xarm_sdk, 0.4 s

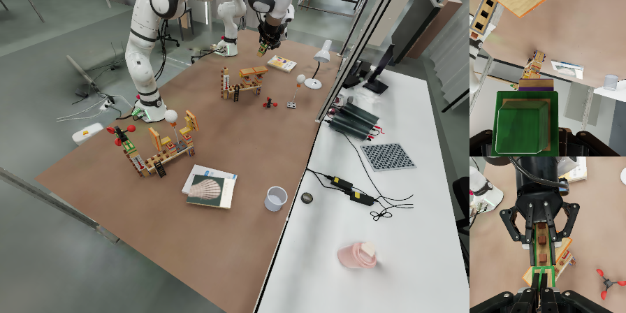R 518 -63 414, -27 50 -82, 95 0 -31, 6. L 499 -17 358, -6 -93 -35, 96 4 -27, 32. Camera 865 -1173 860, -23 55 -80, 89 46 6
right.set_servo_cartesian([517.9, -63.1, 413.9, -159.6, -28.5, 80.1])
right.set_gripper_position(58)
left.set_servo_cartesian([498.6, -17.0, 357.9, -142.5, 63.8, 126.8])
left.set_gripper_position(305)

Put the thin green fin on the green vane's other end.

right.set_servo_cartesian([514.5, -61.7, 410.8, -160.1, -25.4, 82.5])
right.set_gripper_position(0)
left.set_servo_cartesian([498.7, -17.1, 357.6, -142.6, 63.9, 126.7])
left.set_gripper_position(3)
